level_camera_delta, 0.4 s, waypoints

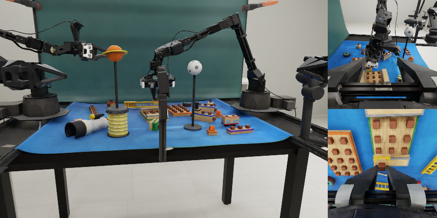R -33 186 1049, -6 97 24, -96 1 -29, 12. L -220 -13 957, 99 5 15, 15 -4 -99, 56. Camera 274, 0 22 98, 100 0 0

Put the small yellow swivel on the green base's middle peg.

R490510481500499501488 L500500500500500500500
